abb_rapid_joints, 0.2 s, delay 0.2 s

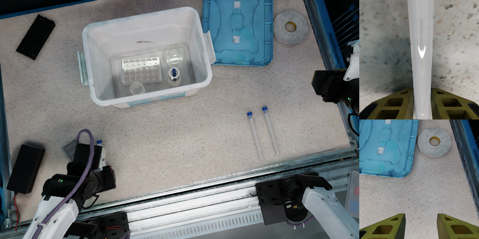R joints -17 61 59 -47 -6 -7, 290 -376 230, 66 -9 -74, -13 -99 0, 27. L joints -19 71 29 -48 1 -21, 146 252 15, -1 -1 -100, 4 -100 1, 13. Camera 172 13 761, 15 -3 -99, -20 -98 0
T_ROB_R: MoveAbsJ [-16.7,60.8,59.1,-46.5,-5.6,-6.6], vmax, fine, tool0;
T_ROB_R: g_MoveTo 26.6;
T_ROB_L: MoveAbsJ [-19.1,71.1,28.6,-47.7,0.8,-21.2], vmax, fine, tool0;
T_ROB_L: g_MoveTo 13.2;

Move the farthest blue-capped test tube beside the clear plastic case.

T_ROB_R: g_MoveTo 27.1;
T_ROB_L: g_MoveTo 27.5;
